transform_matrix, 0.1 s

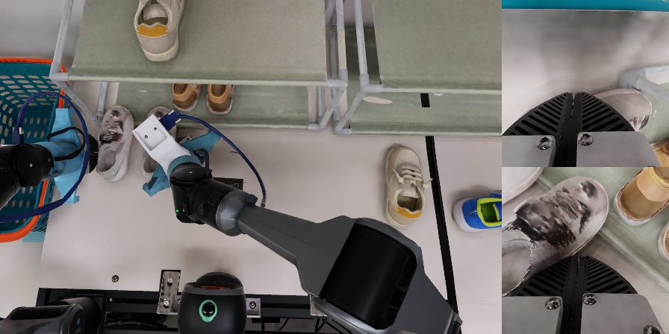R 327 131 178, 56 31 -77, 65 -74 17, 0. L 309 301 183, 42 0 -91, 91 1 42, 0. Camera 88 -18 846, 29 0 -96, 3 -100 0
right matrix: 0.522 0.646 0.557 0.327 0.594 -0.744 0.306 0.131 0.612 0.171 -0.772 0.178; gripper: 0.000
left matrix: -0.005 0.909 0.416 0.309 1.000 0.006 -0.002 0.301 -0.004 0.416 -0.909 0.183; gripper: 0.000

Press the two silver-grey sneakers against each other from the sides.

right matrix: 0.520 0.650 0.554 0.326 0.596 -0.741 0.309 0.150 0.611 0.170 -0.773 0.180
left matrix: -0.001 0.906 0.423 0.308 1.000 0.002 -0.001 0.285 -0.002 0.423 -0.906 0.180
